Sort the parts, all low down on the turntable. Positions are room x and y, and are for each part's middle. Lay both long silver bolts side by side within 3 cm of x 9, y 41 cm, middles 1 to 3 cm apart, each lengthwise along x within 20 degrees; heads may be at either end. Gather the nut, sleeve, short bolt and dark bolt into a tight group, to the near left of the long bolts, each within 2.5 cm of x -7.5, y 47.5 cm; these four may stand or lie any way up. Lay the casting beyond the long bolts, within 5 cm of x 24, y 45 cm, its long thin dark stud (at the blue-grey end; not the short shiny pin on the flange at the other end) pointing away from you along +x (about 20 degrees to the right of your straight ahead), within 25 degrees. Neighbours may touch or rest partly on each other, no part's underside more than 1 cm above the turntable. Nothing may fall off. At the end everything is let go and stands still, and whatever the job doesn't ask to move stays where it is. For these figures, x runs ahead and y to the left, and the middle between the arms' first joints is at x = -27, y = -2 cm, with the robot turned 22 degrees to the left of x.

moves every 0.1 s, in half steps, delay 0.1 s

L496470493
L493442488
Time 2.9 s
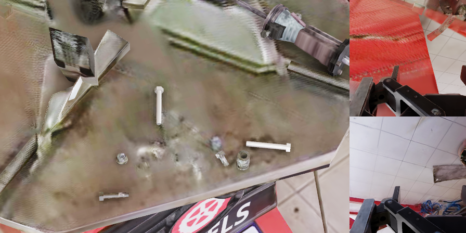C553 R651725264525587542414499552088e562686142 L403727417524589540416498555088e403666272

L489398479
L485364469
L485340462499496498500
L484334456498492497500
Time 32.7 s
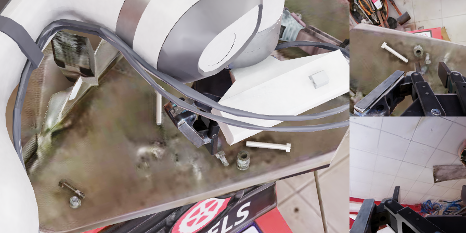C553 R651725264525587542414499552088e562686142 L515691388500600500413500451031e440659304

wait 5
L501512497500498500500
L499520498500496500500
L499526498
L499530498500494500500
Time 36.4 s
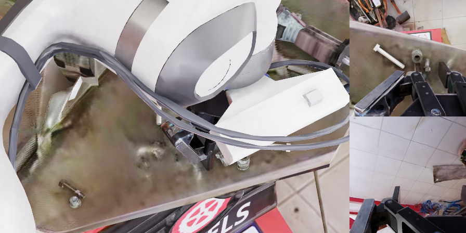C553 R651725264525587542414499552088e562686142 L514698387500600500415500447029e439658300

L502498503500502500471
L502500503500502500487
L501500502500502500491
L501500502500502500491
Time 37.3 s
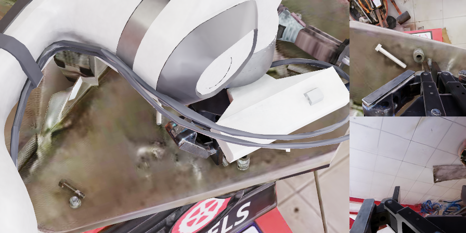C553 R651725264525587542414499552088e562686142 L515698388500600500415500448009e439658301

L496482498500504500491
L493464497500508500491
L474452493498524501491
L454448487498536501491
L429458481498544501491
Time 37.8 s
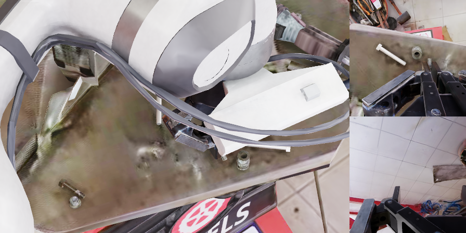C553 R651725264525587542414499552088e562686142 L513693388501600500410501457009e438658301

L411470476499546503491
L424480470499534503491
L416488461500534500491
L410498455500536500491
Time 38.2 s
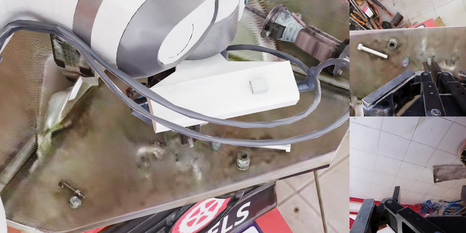C553 R651725264525587542414499552088e562686142 L503689388500600500403500478009e436658298

L423504457500528500491
L416508454500532500491
L415510452501538502491
L416512454501544502491
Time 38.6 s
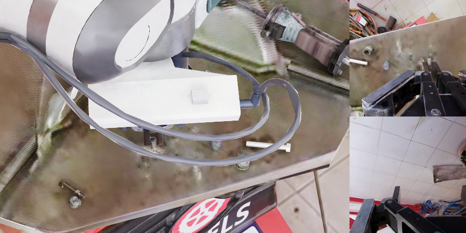C553 R651725264525587542414499552088e562686142 L493688386501600500400501496009e432658293

L417512455501548502491
L426514457501548502491
L432518460501550502491
L447524465502544503491
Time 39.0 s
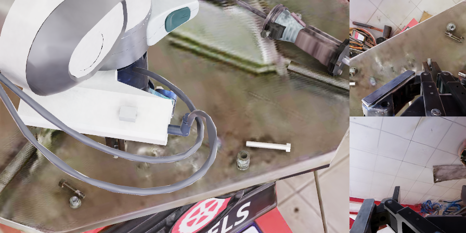C553 R651725264525587542414499552088e562686142 L484689384502600499403502522009e428658288

L456530468502538503491
L468534475505524504491
L476534480505514504491
L478530483507506503491
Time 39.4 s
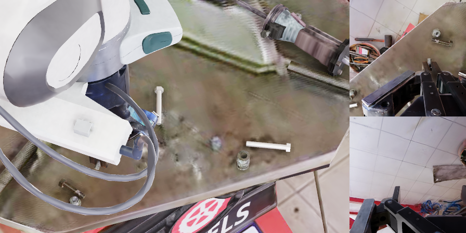C553 R651725264525587542414499552088e562686142 L482692382502600497407503537009e425658286

L478526483508502505491
L476524484508500505491
L476520484508500505491
L476518484508500505491
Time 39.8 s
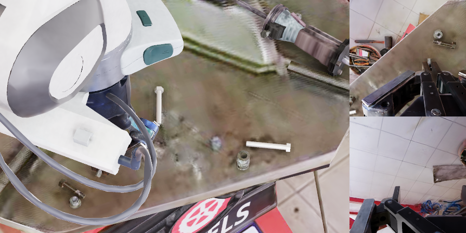C553 R651725264525587542414499552088e562686142 L482695382502600497408503539009e425658285

L476516484508500505491
L476514484508500505491
L477512486508500505491
L477510486508500505491
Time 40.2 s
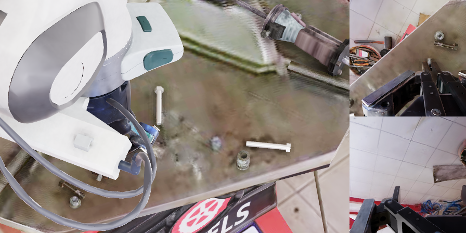C553 R651725264525587542414499552088e562686142 L482697381502600497408503539009e424659284

L475508487508500505491
L475506487508500505491
L475506487508498505491
L475506487508498505491
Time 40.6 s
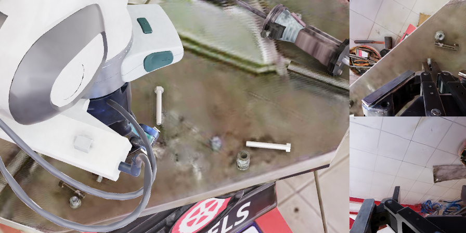C553 R651725264525587543414499552088e562686142 L482697381502600497408503539009e424659283

L477504486507498503491
L484504486
L490504492
L496504498
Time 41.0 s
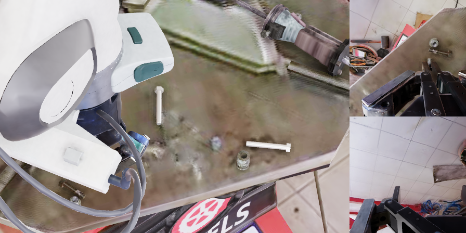C553 R651725264525587543414499552088e562686142 L479697379501600501408500539009e422659280

L502502503
L506502506
L506500506
L506498506
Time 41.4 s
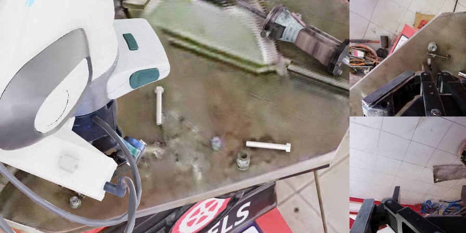C553 R651725264525587543414499552088e562686142 L478698379501600501408500538009e421660279

L506498506
L506498506
L506498506
L506498506
L506498506
L505496504
L502496503
hold
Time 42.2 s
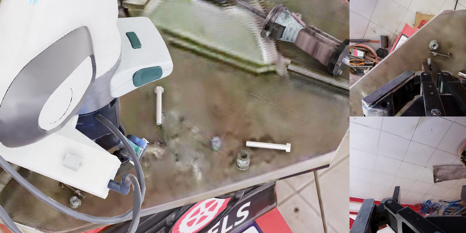C553 R651725264525587543414499552088e562686142 L479698380500600501408500538009e422660280

hold
L498498497
L497498495
L497500495
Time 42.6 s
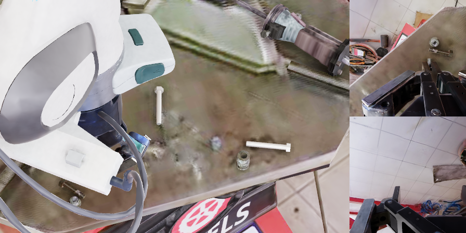C553 R651725264525587543414499552088e562686142 L479698380501600501408500538009e422659280

L497500495
L497500495498500501514
L497500495498500501507
L498500497498500501507
hold
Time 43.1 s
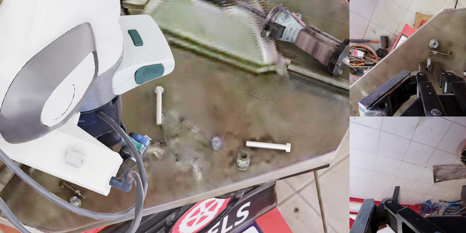C553 R651725264525587543414499552088e562686142 L479698380500600500408500538017e422659280

hold
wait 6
L497478499
L496456498
L525448503502496499500
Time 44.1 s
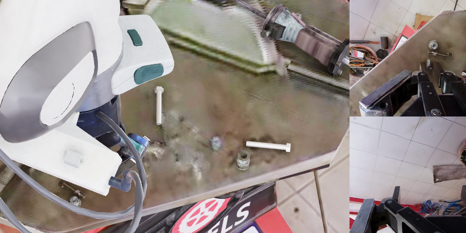C553 R651725264525587543414499552088e562686142 L479697379500600500408500538016e422659280

L553448509502490499500
L564464512500488500500
L582482514497488499519
L592492518497488499519
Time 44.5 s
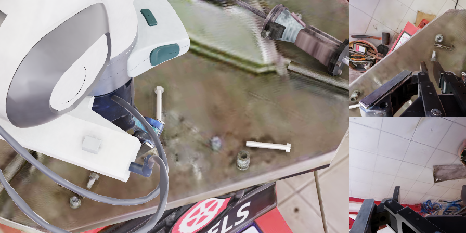C553 R651725264525587543414499552088e562686142 L485689380499600502406499533017e425659284

L594498518496488498518
L601498517496488498505
L604496515495488496500
L598496513497488495500
